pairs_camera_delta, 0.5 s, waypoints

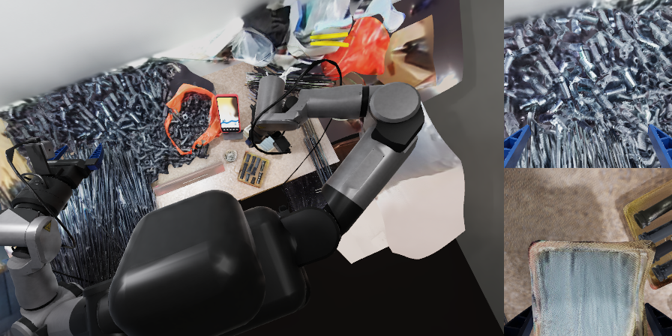R 39 -120 825, 1 15 99, -74 67 -10, 90. L -516 -58 663, -5 -71 71, 100 -6 1, 102. Camera 875, -1 -16 -99

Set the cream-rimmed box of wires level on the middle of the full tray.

R: position x=-20 y=+85 z=-8 rotation rx=-0.2 ry=+6.5 rz=+41.2 grip=-20 | L: grip=+1
